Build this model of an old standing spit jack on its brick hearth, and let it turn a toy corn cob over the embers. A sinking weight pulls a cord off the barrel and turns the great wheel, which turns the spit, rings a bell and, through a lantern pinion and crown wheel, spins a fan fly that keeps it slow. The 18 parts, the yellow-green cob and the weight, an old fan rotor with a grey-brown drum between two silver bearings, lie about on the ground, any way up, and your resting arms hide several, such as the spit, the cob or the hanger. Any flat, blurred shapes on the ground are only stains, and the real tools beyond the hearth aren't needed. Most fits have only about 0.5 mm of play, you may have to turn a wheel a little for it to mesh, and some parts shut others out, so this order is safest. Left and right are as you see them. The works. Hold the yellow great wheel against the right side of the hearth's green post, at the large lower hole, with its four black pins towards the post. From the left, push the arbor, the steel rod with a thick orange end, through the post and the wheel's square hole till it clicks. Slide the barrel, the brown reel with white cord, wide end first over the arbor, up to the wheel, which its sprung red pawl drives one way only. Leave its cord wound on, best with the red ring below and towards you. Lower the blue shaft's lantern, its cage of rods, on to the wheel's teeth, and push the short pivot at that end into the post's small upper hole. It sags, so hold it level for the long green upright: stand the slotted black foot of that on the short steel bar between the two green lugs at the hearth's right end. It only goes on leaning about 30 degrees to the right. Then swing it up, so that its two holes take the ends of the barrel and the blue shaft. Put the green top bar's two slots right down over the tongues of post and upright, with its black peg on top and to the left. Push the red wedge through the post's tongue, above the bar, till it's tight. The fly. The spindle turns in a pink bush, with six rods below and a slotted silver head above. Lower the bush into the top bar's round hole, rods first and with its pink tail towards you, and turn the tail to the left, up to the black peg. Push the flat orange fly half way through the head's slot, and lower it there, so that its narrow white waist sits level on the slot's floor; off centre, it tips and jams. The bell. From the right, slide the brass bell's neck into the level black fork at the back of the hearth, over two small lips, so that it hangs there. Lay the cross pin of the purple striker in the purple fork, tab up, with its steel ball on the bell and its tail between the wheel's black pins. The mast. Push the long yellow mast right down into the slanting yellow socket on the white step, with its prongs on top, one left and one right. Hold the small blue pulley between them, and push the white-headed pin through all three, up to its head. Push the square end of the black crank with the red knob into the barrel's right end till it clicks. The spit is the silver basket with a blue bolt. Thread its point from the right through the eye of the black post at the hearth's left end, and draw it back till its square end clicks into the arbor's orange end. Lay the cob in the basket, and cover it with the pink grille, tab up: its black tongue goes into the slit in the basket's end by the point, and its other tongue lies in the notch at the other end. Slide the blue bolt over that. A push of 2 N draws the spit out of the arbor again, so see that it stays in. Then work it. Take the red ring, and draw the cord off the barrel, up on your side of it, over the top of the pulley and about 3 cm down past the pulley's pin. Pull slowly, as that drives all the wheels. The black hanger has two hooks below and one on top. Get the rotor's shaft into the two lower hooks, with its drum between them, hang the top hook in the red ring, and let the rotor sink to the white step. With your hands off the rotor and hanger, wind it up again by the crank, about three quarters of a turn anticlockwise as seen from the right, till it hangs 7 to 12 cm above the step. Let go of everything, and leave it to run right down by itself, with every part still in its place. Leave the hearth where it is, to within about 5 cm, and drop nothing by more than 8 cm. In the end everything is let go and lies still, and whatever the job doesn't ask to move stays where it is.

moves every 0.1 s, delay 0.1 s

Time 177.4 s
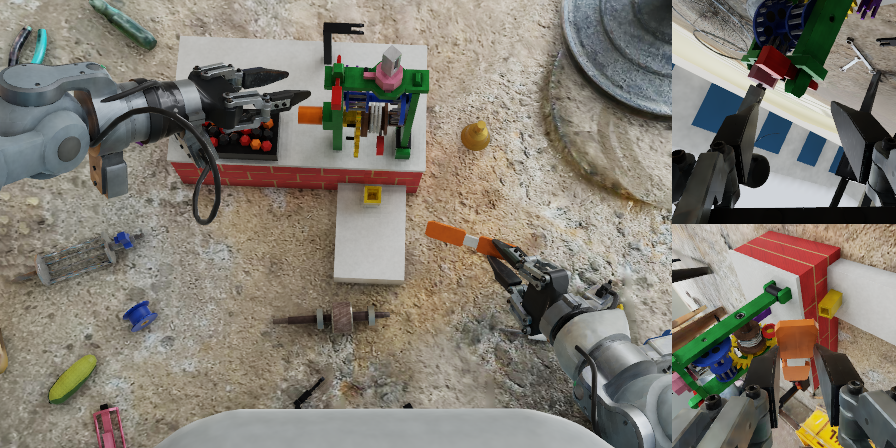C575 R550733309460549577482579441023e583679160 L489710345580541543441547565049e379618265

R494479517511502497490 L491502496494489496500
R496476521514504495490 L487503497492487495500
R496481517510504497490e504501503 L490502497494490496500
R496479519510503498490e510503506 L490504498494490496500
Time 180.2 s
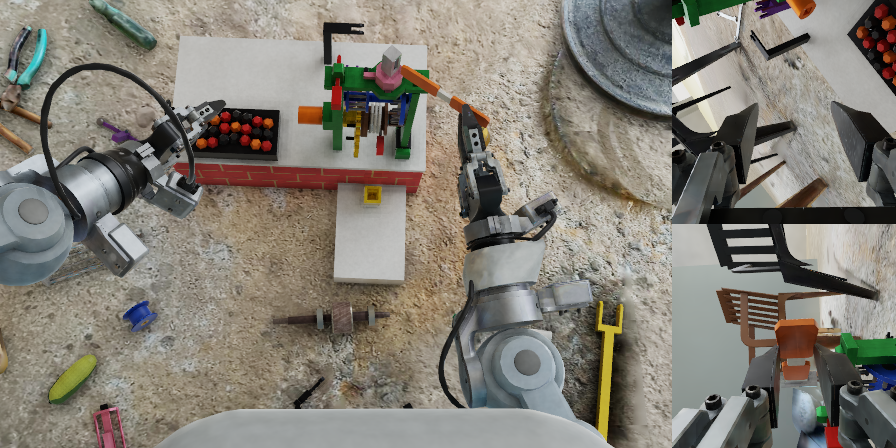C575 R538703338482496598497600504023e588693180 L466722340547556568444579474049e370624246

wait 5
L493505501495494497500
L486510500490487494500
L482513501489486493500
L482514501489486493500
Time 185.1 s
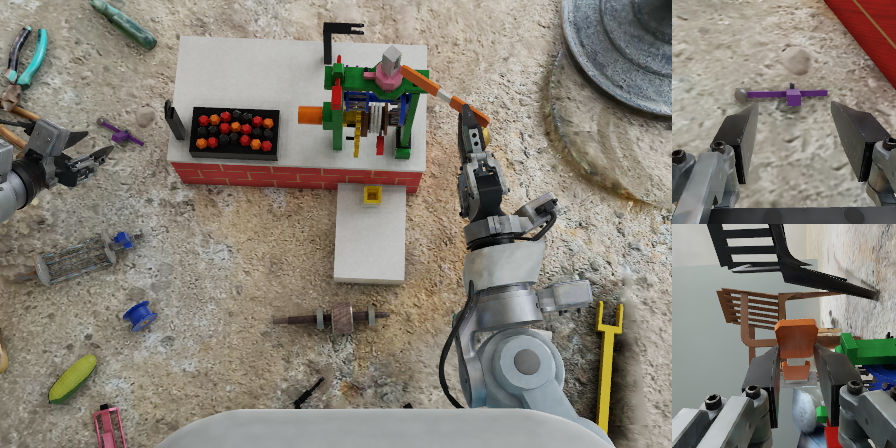C575 R538703338482496598497600504023e591693182 L411784358537571561587497451049e385660259

R499501501
R498501503
R498501503
hold
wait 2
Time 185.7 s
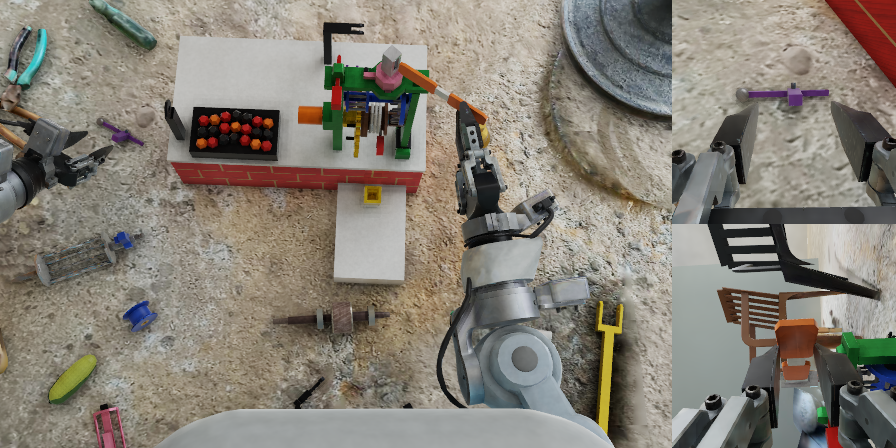C575 R537704339482496598497600504023e590693183 L411784358537571561587497451049e385660259

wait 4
R499500501
R497500502
R496499503
R496500503
R496500504
R496500504
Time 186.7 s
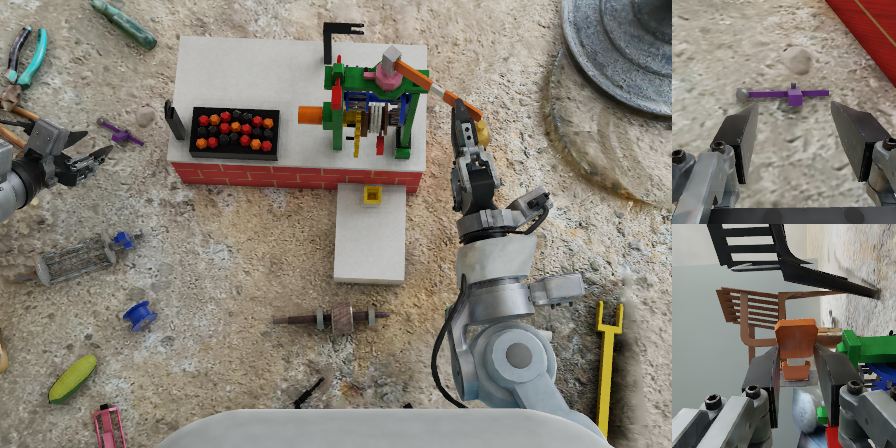C575 R535704341482496598497600504023e589695185 L411784358537571561587497451049e385660259

R496499504
R496500503
R495500504
R494500504e503503508
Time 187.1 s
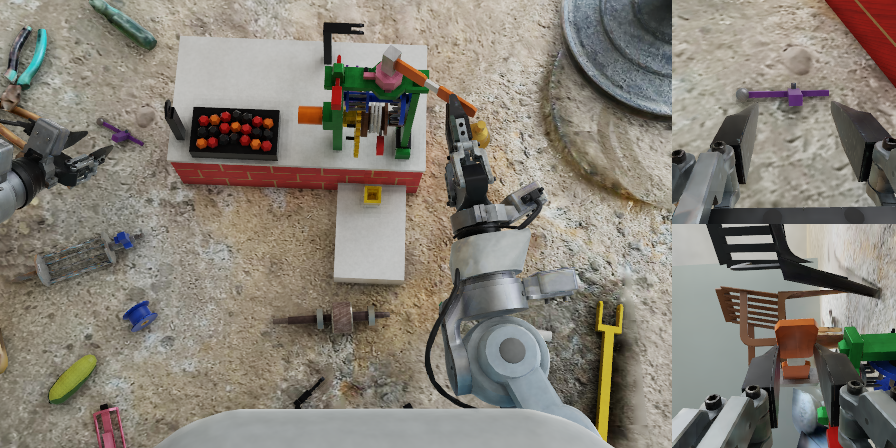C575 R534704342482496598497600504023e588696186 L411784358537571561587497451049e385660259

R495500504e504502508
R494500504
R494500504
R494500504
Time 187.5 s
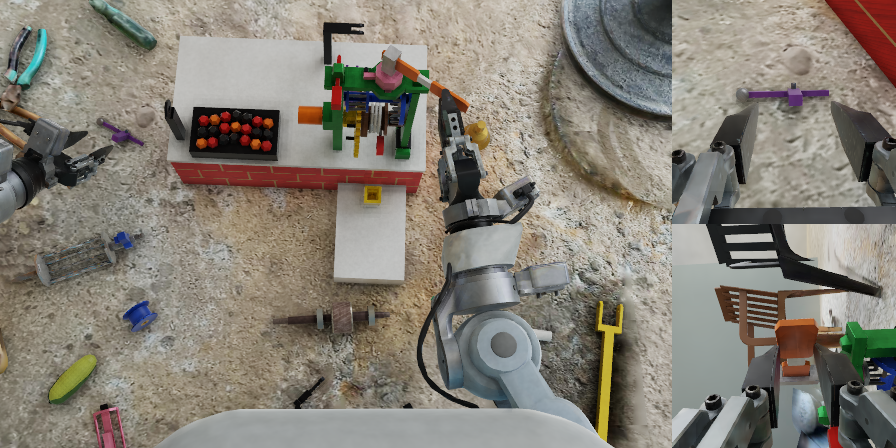C575 R531704344482496598497600504023e588697189 L411784358537571561587497451049e385660259

R495500504
R494500504
R495500504e504502508
R495500504e505502509
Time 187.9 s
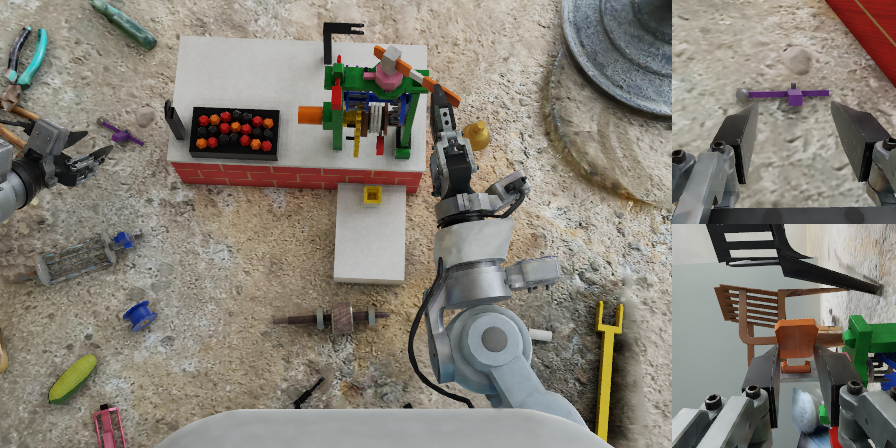C575 R530704345482496598497600504023e587698191 L411784358537571561587497451049e385660259

R494500504
R494500504
R494500504
R494500504
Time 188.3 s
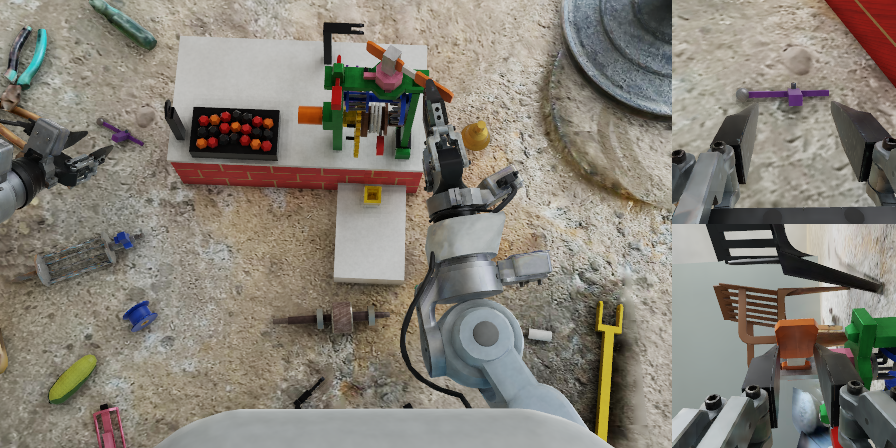C575 R527704347482496598497600504023e587699194 L411784358537571561587497451049e385660259

R495500503e503502508
R495500504e505502509
R494500504
R494500504
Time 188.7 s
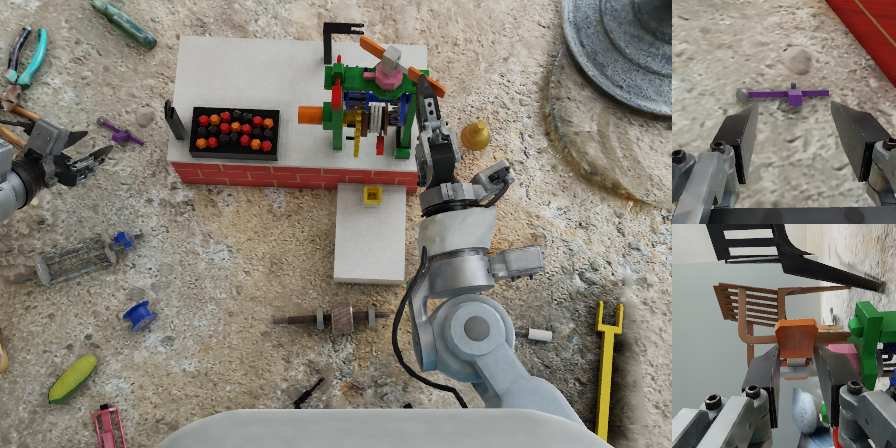C575 R525703348482496598497600504023e587700196 L411784358537571561587497451049e385660259

R494500504
R494500504
R495500504
R497500502
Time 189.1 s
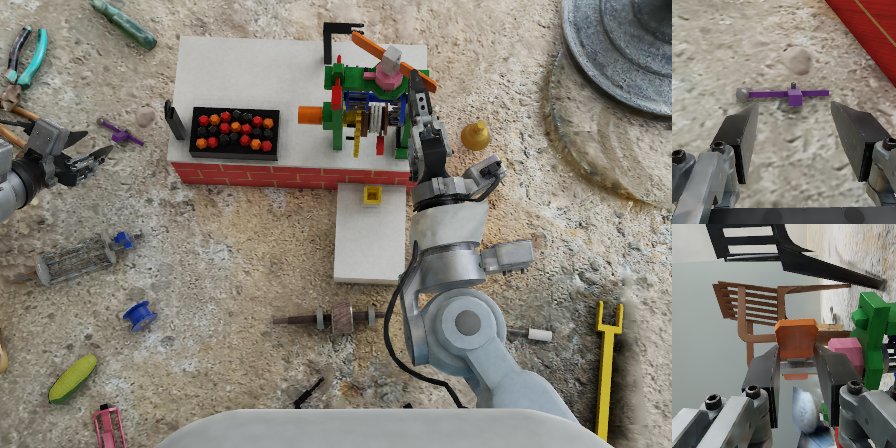C575 R523703349482496598497600504023e586701198 L411784358537571561587497451049e385660259

hold
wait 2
R500503499
R500505499
R500504499500500500514
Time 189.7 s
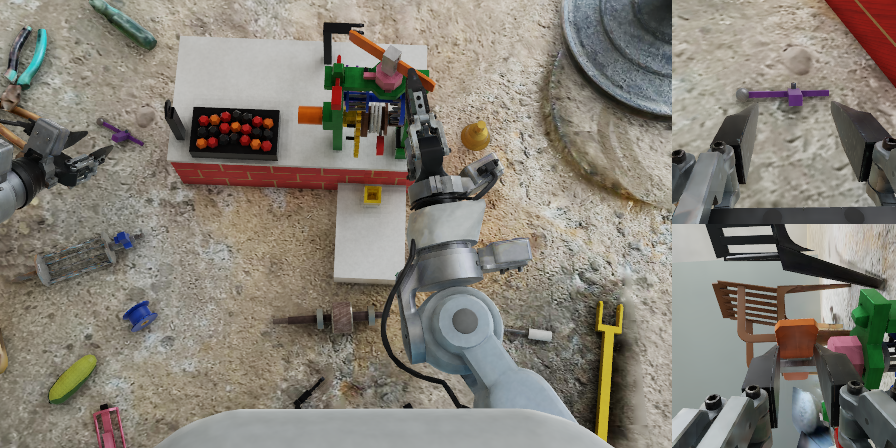C575 R523704350482496598497600504023e585701198 L411784358537571561587497451049e385660259

R500503499500500501511
R500501499500500501509
hold
hold
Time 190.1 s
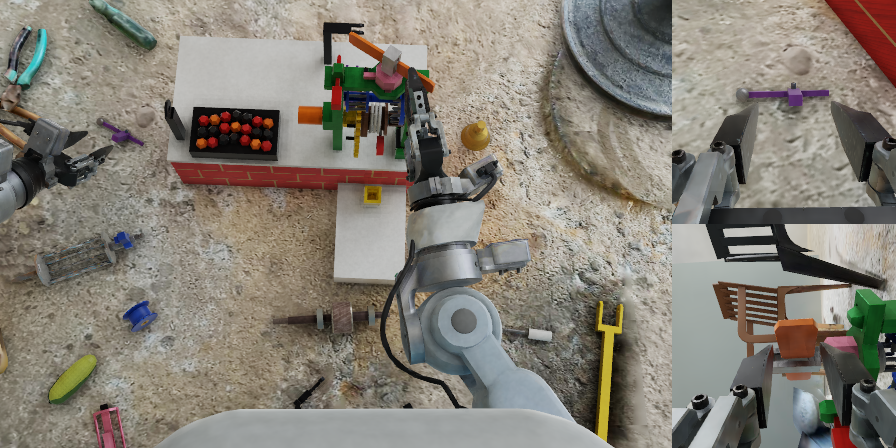C575 R523704350482495598496600504032e585701198 L411784358537571561587497451049e385660259

hold
hold
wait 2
R501500493
R502500487
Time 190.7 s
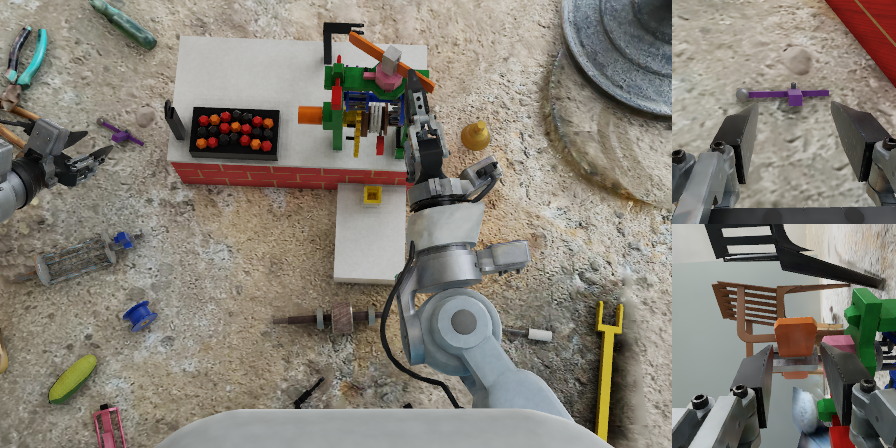C575 R523705348482496598496600504032e585701197 L411784358537571561587497451049e385660259

R502500489
R502499491
R502498490
R502499490
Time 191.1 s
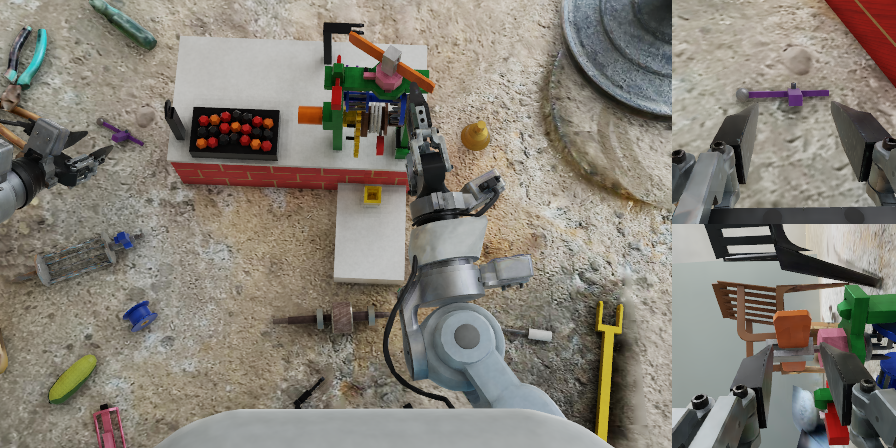C575 R524705344482496598496600503032e587699194 L411784358537571561587497451049e385660259

R502499491
R501498492
R501498492
R501498492
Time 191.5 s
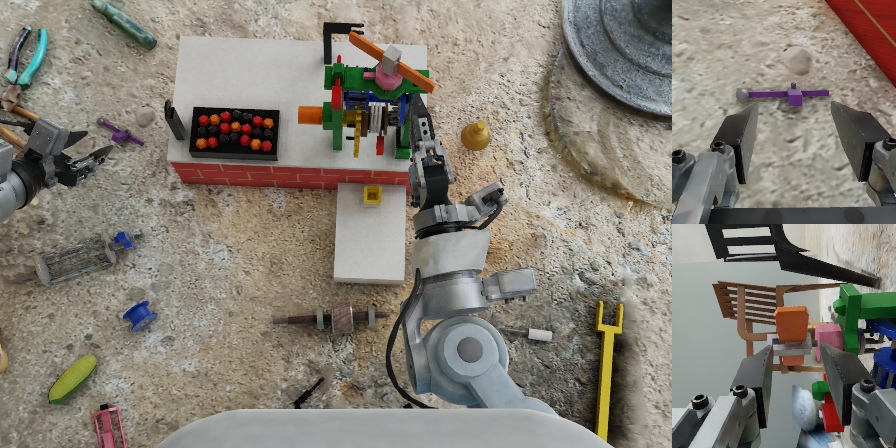C575 R524705341482496598496600503032e588698191 L411784358537571561587497451049e385660259

R501499494
R500499497
hold
hold
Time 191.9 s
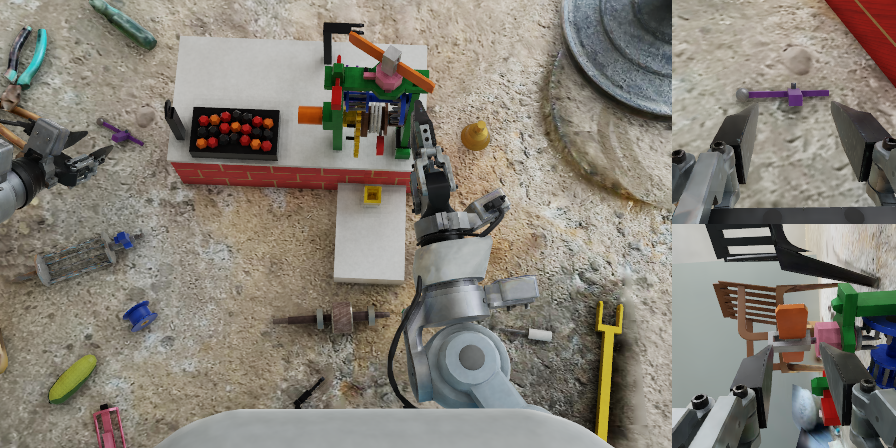C575 R524705340482496598496600504032e588697190 L411784358537571561587497451049e385660259

hold
hold
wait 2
R506513495499498492532
R512526491499495485532
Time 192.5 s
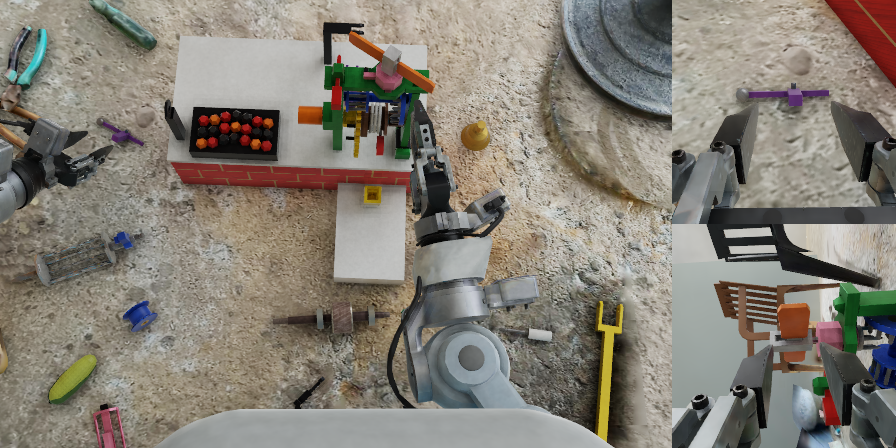C575 R525705339481496598500600504040e590696190 L411784358537571561587497451049e385660259

R511524494498496490523
R511524494499497489507
R512528492499495485500e516491498
R511525494498497489500
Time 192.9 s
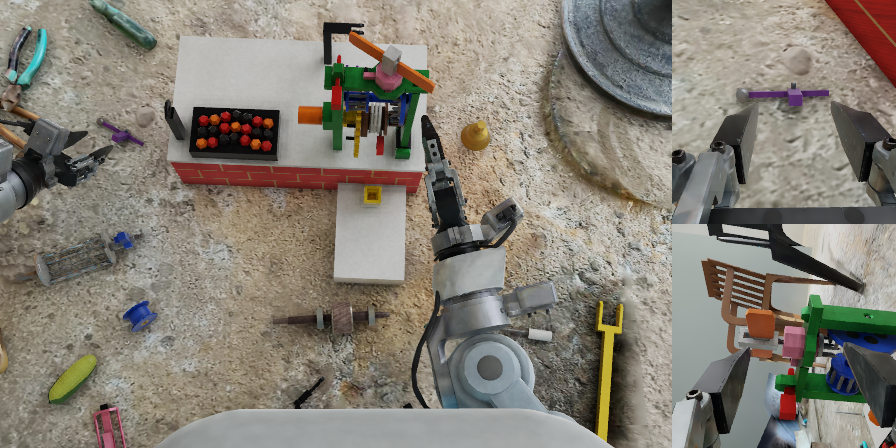C575 R529716336474500596519598505063e598693190 L411784358537571561587497451049e385660259

R513524496498497490500
R513529496498496485500
R518536497497495481500
R517536499497495482500
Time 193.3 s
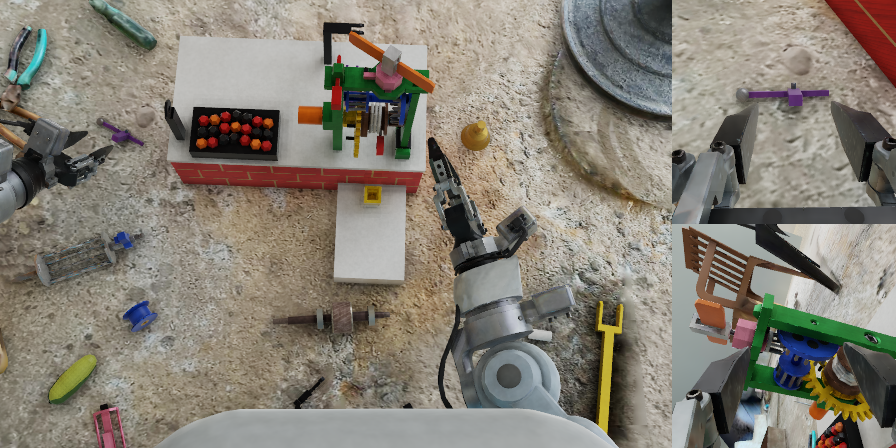C575 R533727334470508595537593504063e604690191 L411784358537571561587497451049e385660259

R517534502498496482500
R516535503497496482500
R516534506497496482500
R516533508497497482500
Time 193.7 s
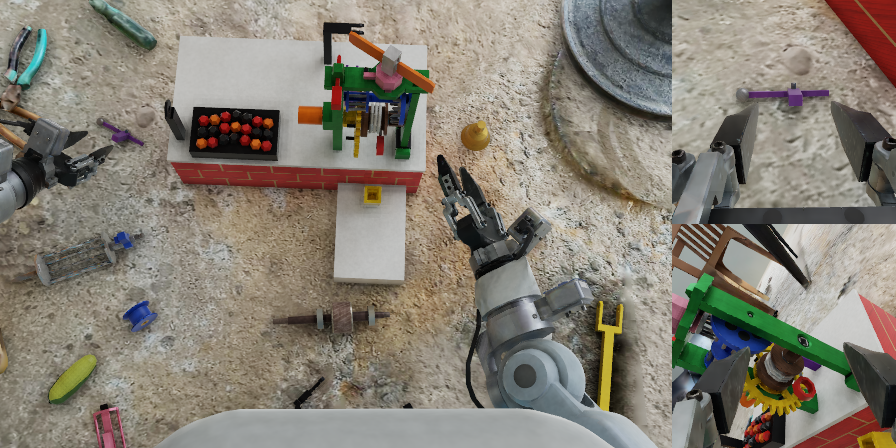C575 R540742335467520592562578505063e610688196 L411784358537571561587497451049e385660259

R516533510496497482500e502503513
R516533512496497482500
R519531516497499482500
R517531517497499482500
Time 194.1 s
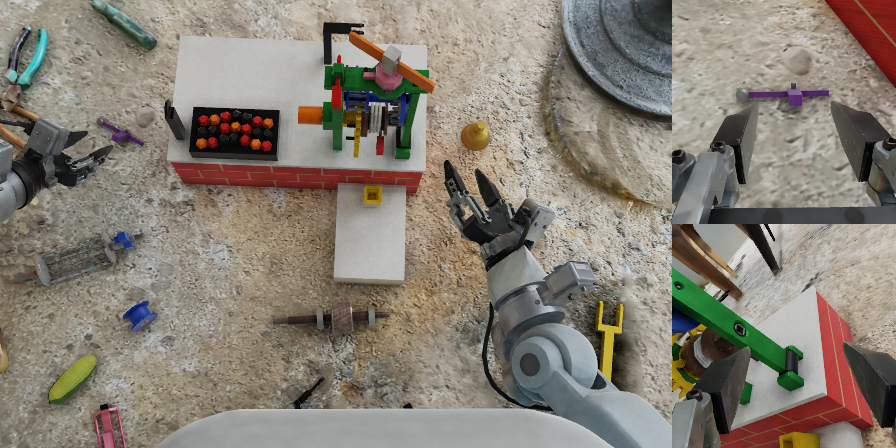C575 R546755340471532590580559505063e611689202 L411784358537571561587497451049e385660259

R516531517496498482500
R516531519496498482500
R511519514498499489500
R510519515498500490500
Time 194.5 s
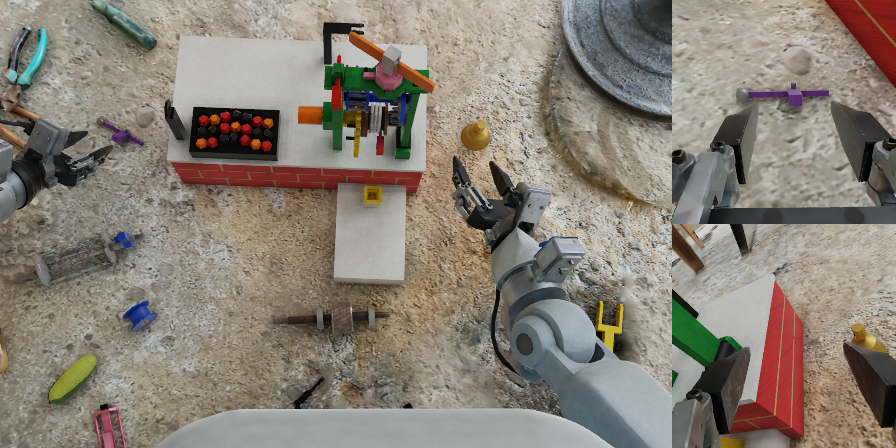C575 R551765345476540588591542506063e610692209 L411784358537571561587497451049e385660259

R512525518497500486500
R510519515498500489500
R510517516498500490500
R511520517497500488500
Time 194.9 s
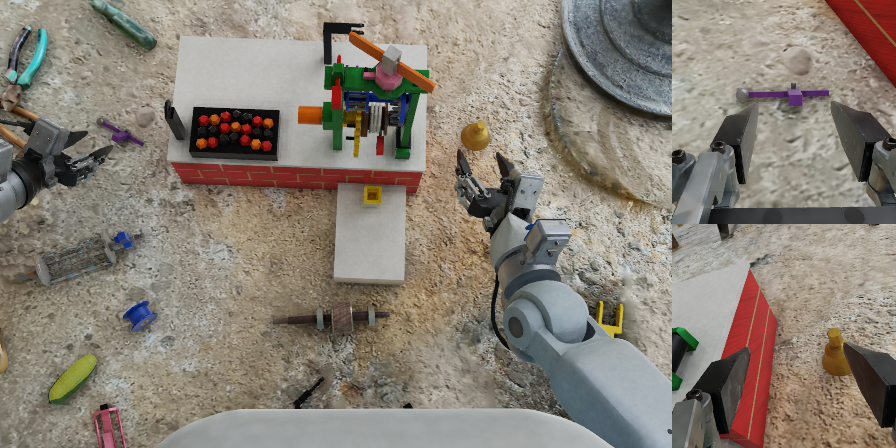C575 R555773351483546587596526506063e607694215 L411784358537571561587497451049e385660259

R511518518498500488500
R506511511499500494500
R505511508499500495500
R506511509498500494500
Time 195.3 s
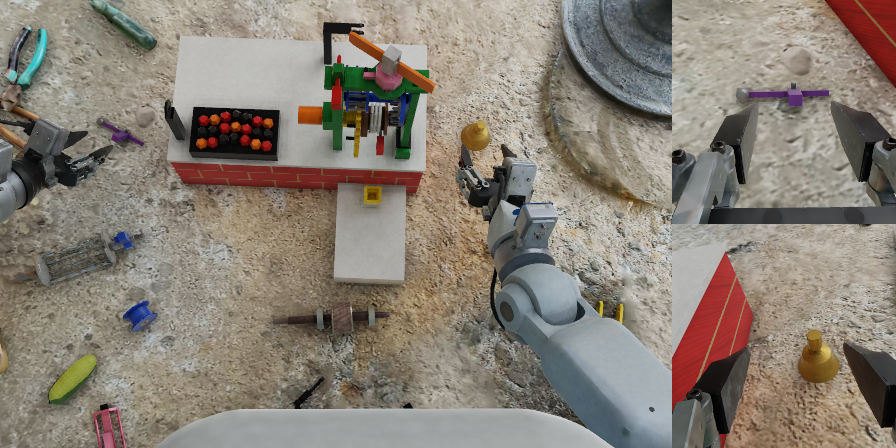C575 R557777355486548587598517506063e605696220 L411784358537571561587497451049e385660259

R506510510498500494500
R505507509499501495500
R504507506499501496500
R503507505499500497500
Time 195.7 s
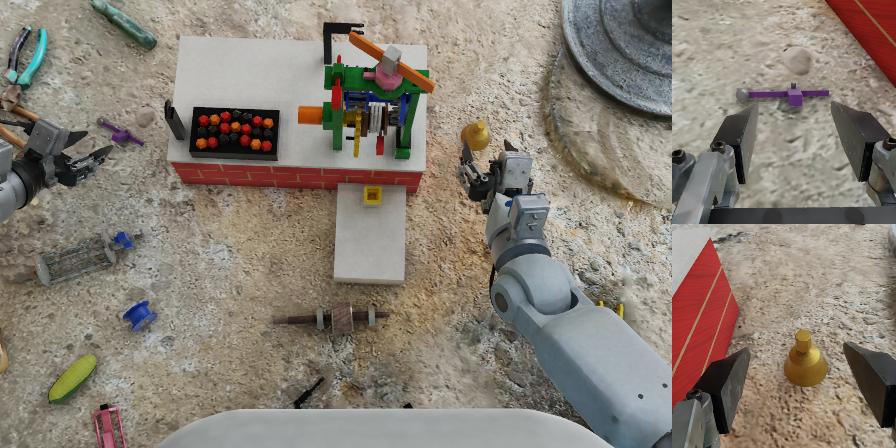C575 R558781358490550586599510506063e604697223 L411784358537571561587497451049e385660259

R505506506499500496500
R505506507499500496500
R503505506
R503503503
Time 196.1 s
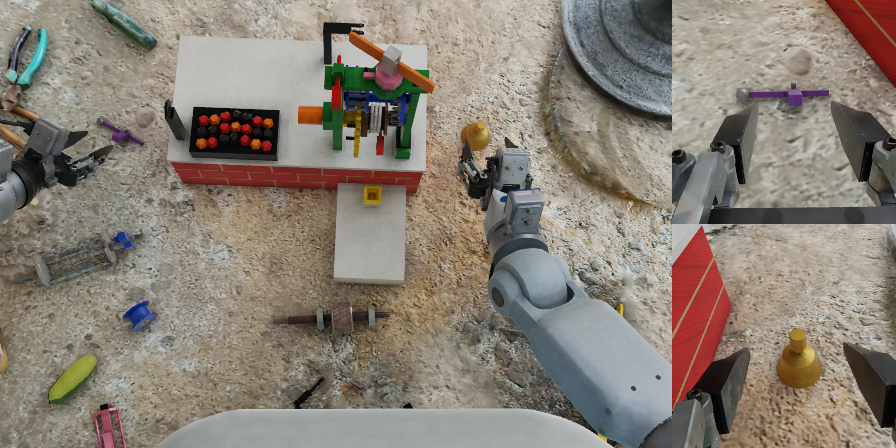C575 R560783360492551585600506506063e603697225 L411784358537571561587497451049e385660259

R501501501
hold
hold
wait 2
R501509508500496499467
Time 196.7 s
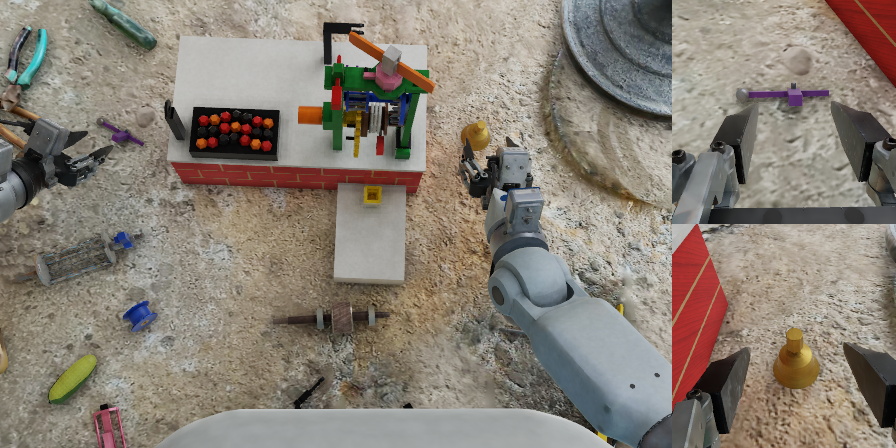C575 R560783360492552585600506506063e602697227 L411784358537571561587497451049e385660259

R501516514501492499467
R506516514501493498475
R506513512500497498492
R502509511
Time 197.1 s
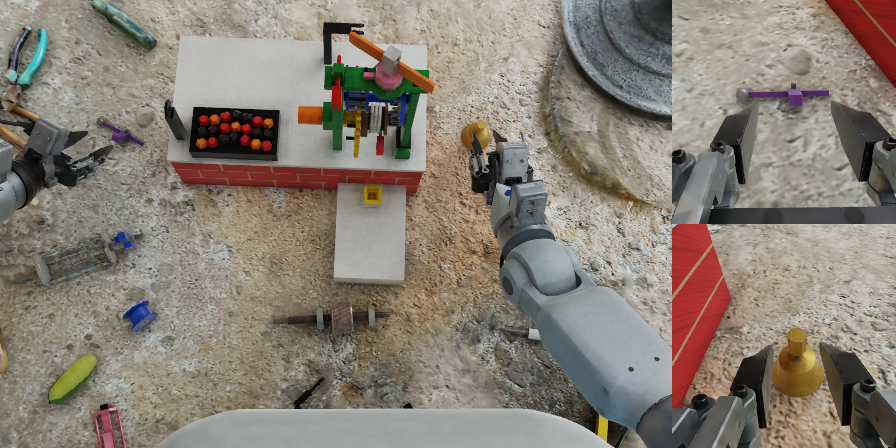C575 R560789365485551585599504515031e601698232 L411784358537571561587497451049e385660259

R499506510500499500500
R501504506
R502503505
R500503506
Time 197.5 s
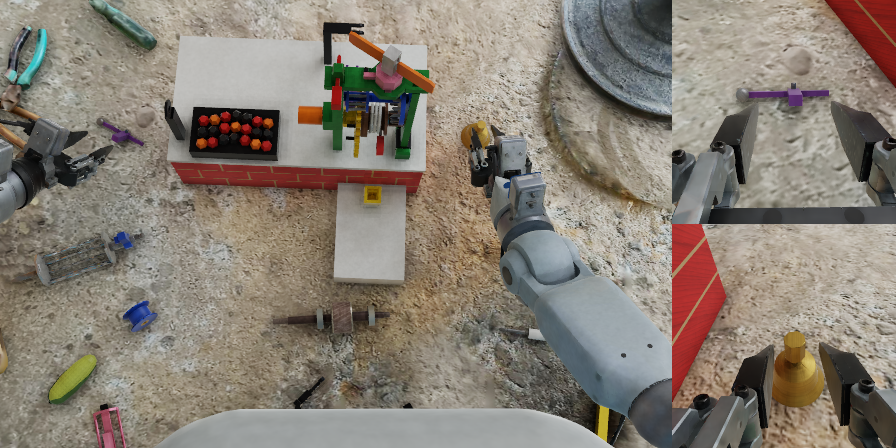C575 R560791367485551584599504516031e599698235 L411784358537571561587497451049e385660259

R499503507
R500503508
R500503507
R500502504
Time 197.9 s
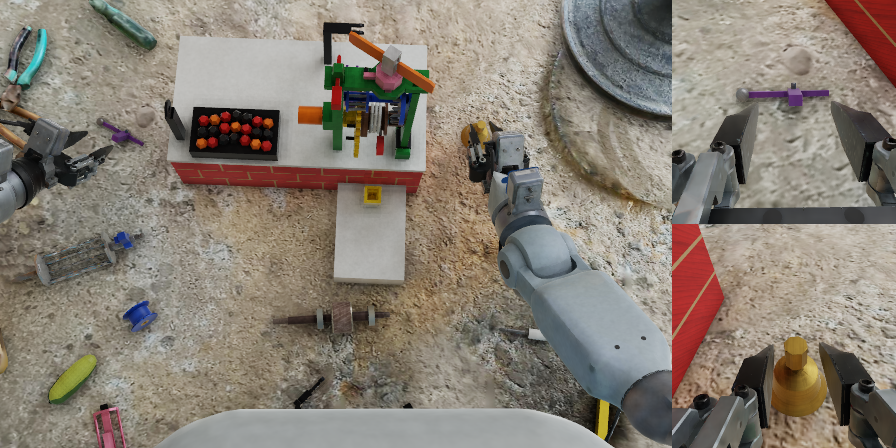C575 R559792370485551584599504516031e597699237 L411784358537571561587497451049e385660259

hold
R501500500500500500469
R500500501500500500469
R500500501500500500479
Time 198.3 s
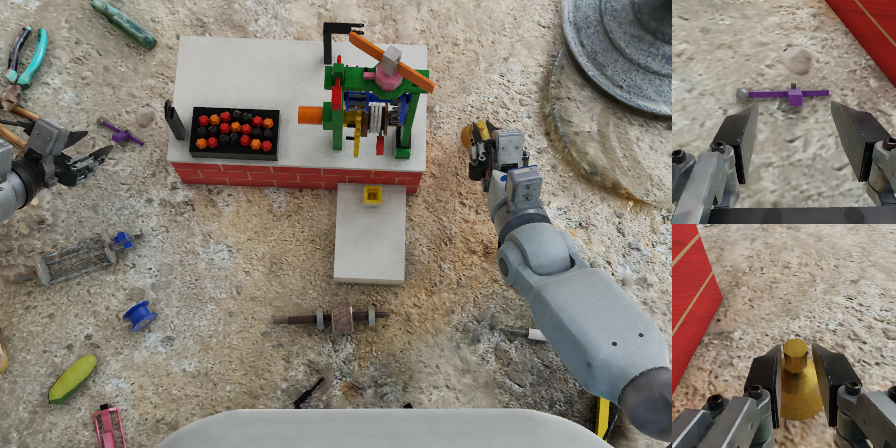C575 R559792370485551584599504516014e598699237 L411784358537571561587497451049e385660259

R500500501500500500487
R500500500500500500487
R500499500500500500487
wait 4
R498476501501499501490
R496453502501497501490
R485440508503490501490
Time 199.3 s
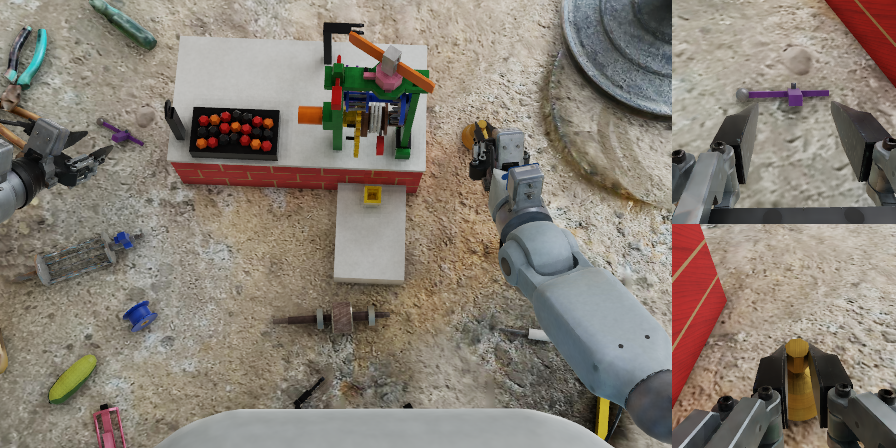C575 R558782370481552584598504520014e603695236 L411784358537571561587497451049e385660259

R473440511504484502490
R468447512503481502490
R468450514503481501490
R469455515503481501490
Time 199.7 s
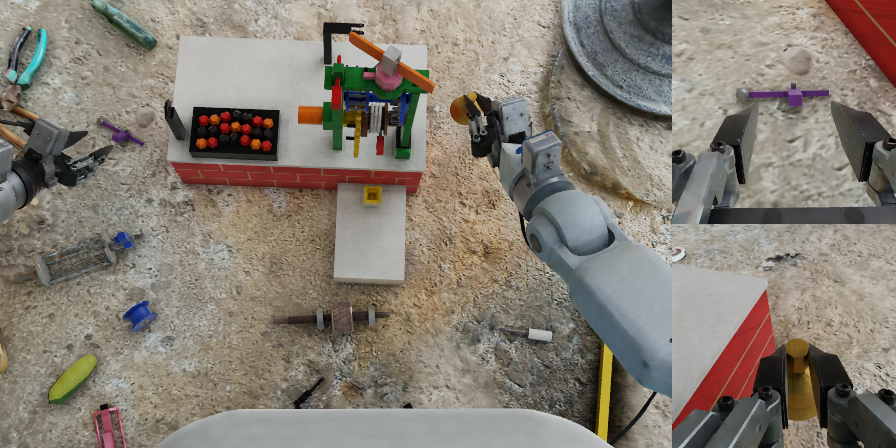C575 R547765372462549578591505541014e612689238 L411784358537571561587497451049e385660259

R469459514503480500490
R470466514502480499490
R469470515501481499490e499492528
R470477516500481498490e493493533
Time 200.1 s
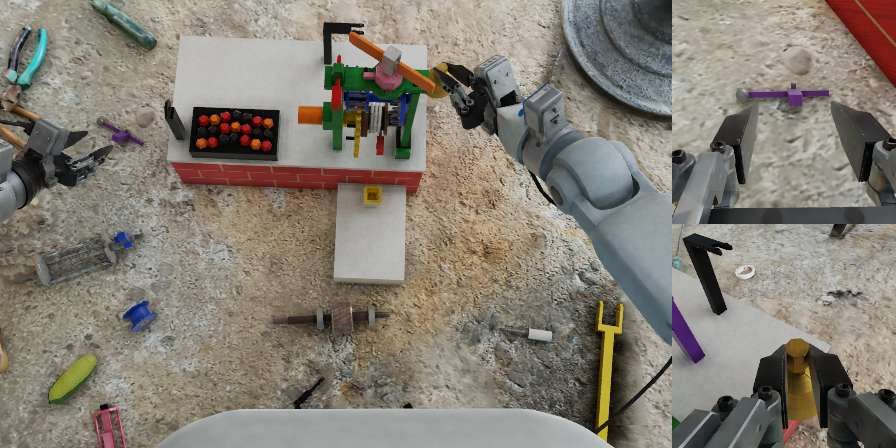C575 R532751376438548562572504569014e614684249 L411784358537571561587497451049e385660259

R470481516499482498490
R485489513500490499490
R486494513500492499490
R482500510498490498490
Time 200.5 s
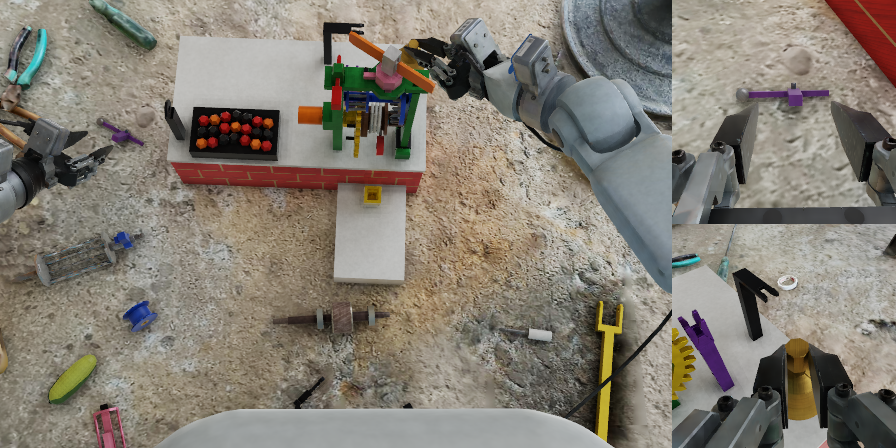C575 R523747379429551550559503581014e610682260 L411784358537571561587497451049e385660259

R478495513499490499490
R488495512500494499490
R493499510
R493499510
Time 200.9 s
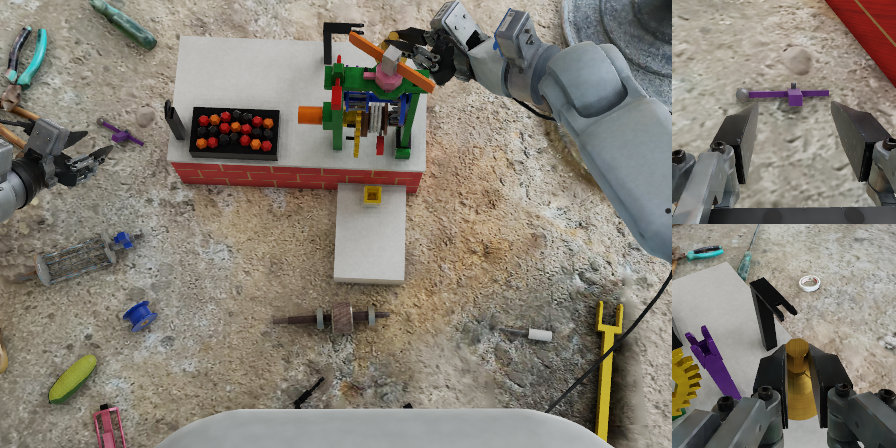C575 R518746382427552544553503585014e606681266 L411784358537571561587497451049e385660259

R492499509
R493499508
R495499507
R494499507
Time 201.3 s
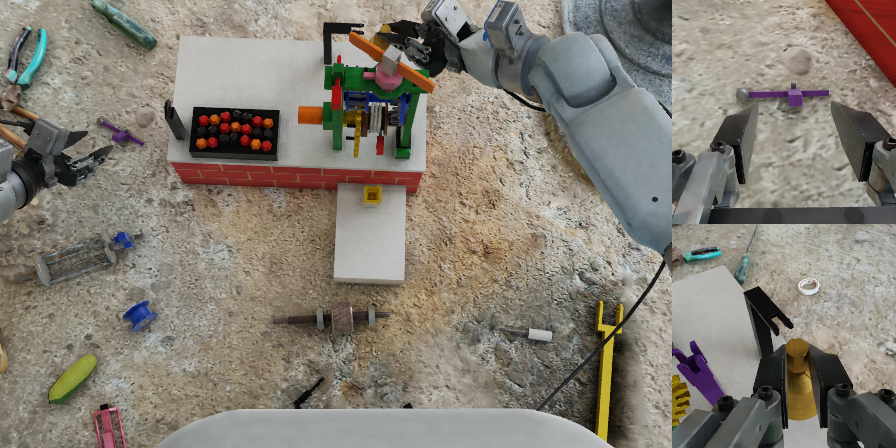C575 R515746385427552544553503585014e602681269 L411784358537571561587497451049e385660259

R495499507
R494498507
R497498505
R498498502
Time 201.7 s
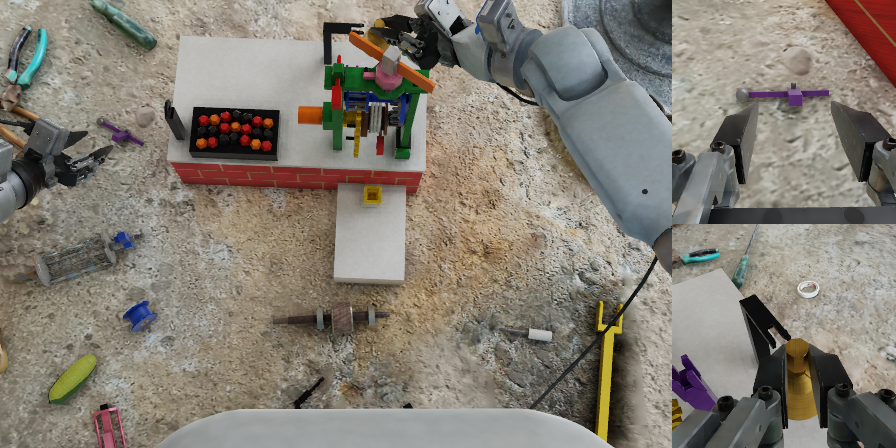C575 R513746387427552544553503585014e601681271 L411784358537571561587497451049e385660259

hold
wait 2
R497499501500499501490
R494498501
R494498501
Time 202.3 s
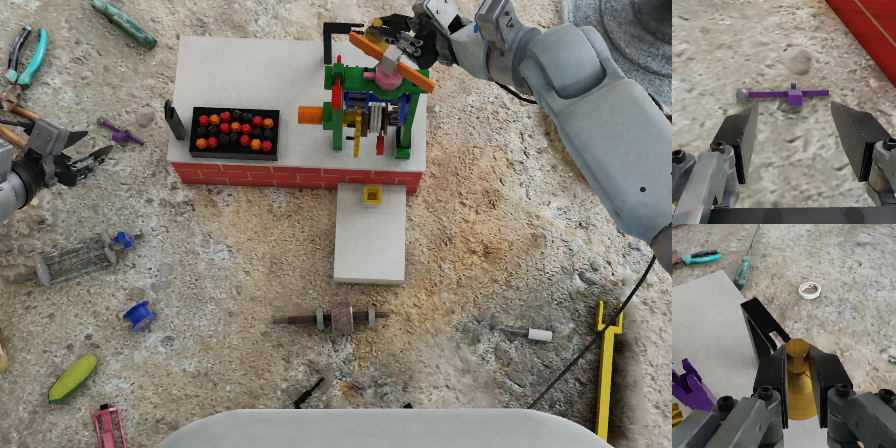C575 R512746387426551543552504585014e600681271 L411784358537571561587497451049e385660259

R494498501501499501490
R493498501
R494498501
R495499501
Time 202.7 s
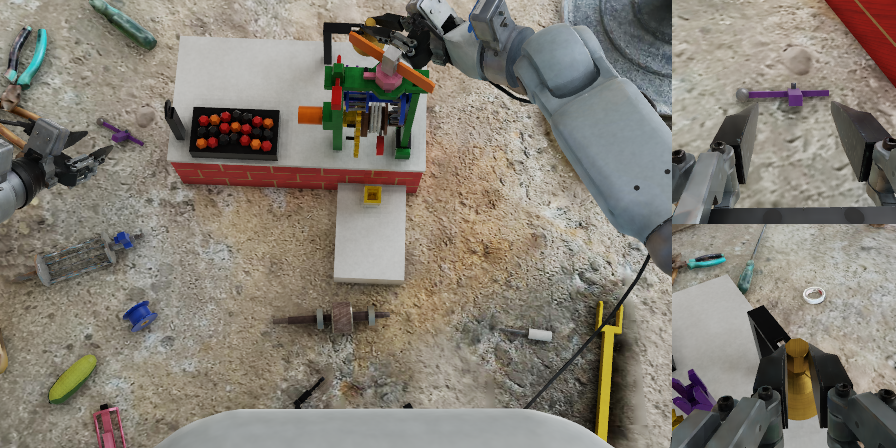C575 R510746386425550543551504586014e599681272 L411784358537571561587497451049e385660259

R494499502
R492499502
R492498502
R493499501
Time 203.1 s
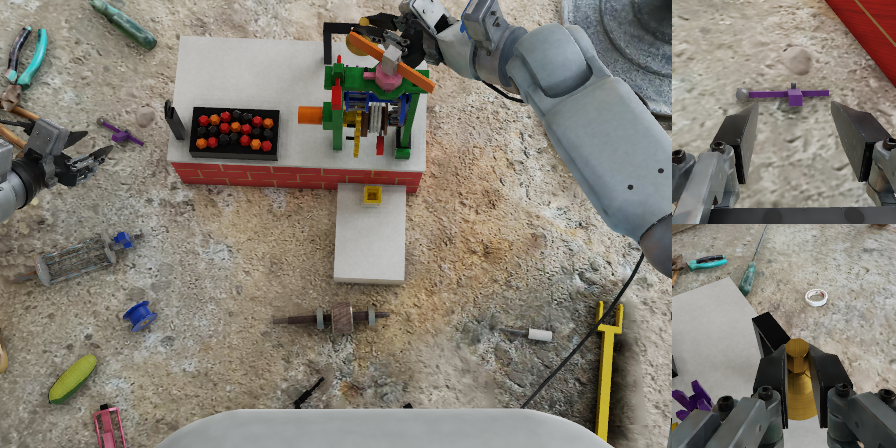C575 R507746387425550543551504586014e598682273 L411784358537571561587497451049e385660259

R493499501
R492499501
R491499501
R494499501
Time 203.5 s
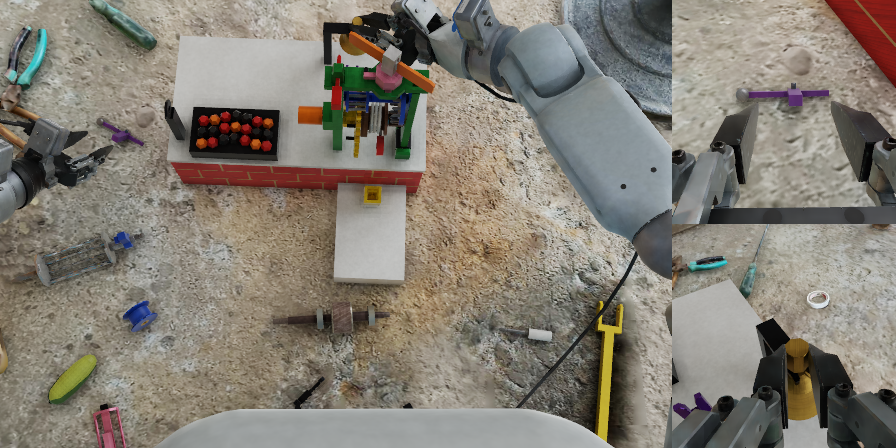C575 R504746387425550543551503586014e597682273 L411784358537571561587497451049e385660259

R498499501
hold
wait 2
R500500501
R500500501500499500514
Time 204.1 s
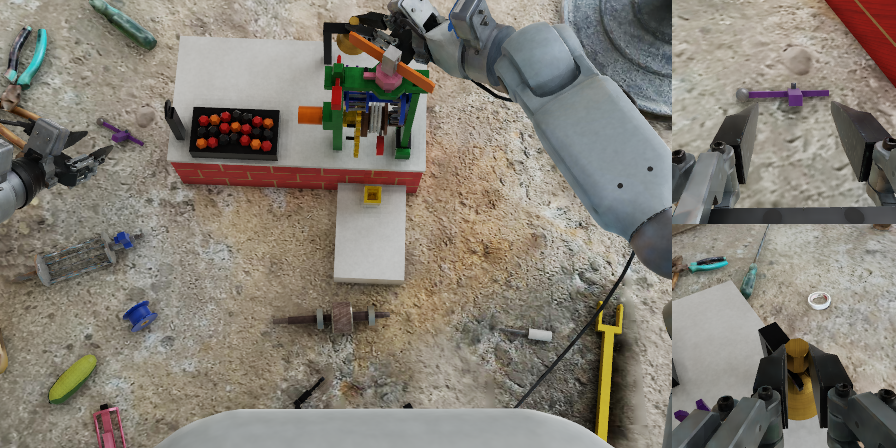C575 R504746387425551543551504586014e596682273 L411784358537571561587497451049e385660259

R500500501500499500512
R500500501500500500510
R502502499
R502503499
